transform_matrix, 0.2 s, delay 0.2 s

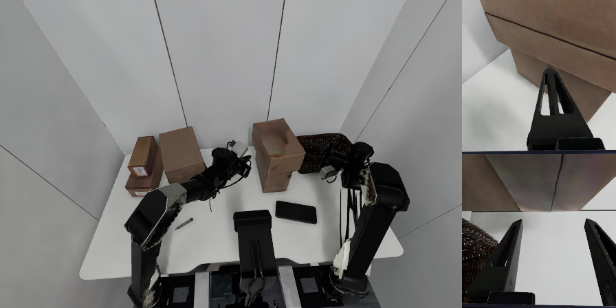R 430 -298 196, 56 83 1, 1 -1 100, 57. L 393 -47 208, 67 -68 -30, -73 -68 -9, 0. Camera -106 36 799, 66 -2 -75, -6 -100 -3
right matrix: -0.831 0.007 0.556 0.430 0.556 -0.012 0.831 -0.298 0.012 1.000 0.006 0.196; gripper: 0.057
left matrix: 0.147 -0.729 0.668 0.393 -0.280 -0.678 -0.679 -0.047 0.949 -0.087 -0.304 0.208; gripper: 0.000

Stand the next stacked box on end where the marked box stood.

right matrix: -0.829 -0.001 0.560 0.438 0.560 -0.007 0.829 -0.284 0.003 1.000 0.006 0.199; gripper: 0.058
left matrix: 0.144 -0.731 0.667 0.400 -0.283 -0.677 -0.680 -0.060 0.948 -0.091 -0.304 0.200
